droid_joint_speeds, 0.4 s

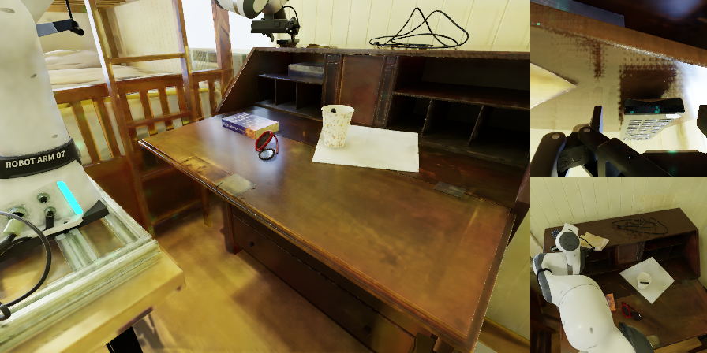R joints 2 42 10 -74 12 163 -22, 897 146 267, 68 25 -69, -33 94 2, 88. Camera -37 -623 299, 63 61 -49, 68 -73 -3

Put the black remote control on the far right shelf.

[0.00, 0.00, 0.00, 0.02, 0.00, -0.04, 0.01, 0.45]
